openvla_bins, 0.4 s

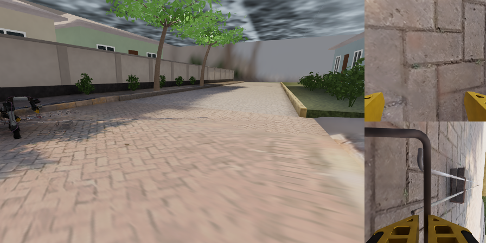R -2324 -22 2826, 54 34 77, 50 -87 4, 4. L -2301 -146 3138, 48 88 4, 33 -14 -93, 71. Camera 759, 0 -98 -22

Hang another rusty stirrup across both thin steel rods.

127 128 135 129 129 125 0 128 128 128 128 128 128 195
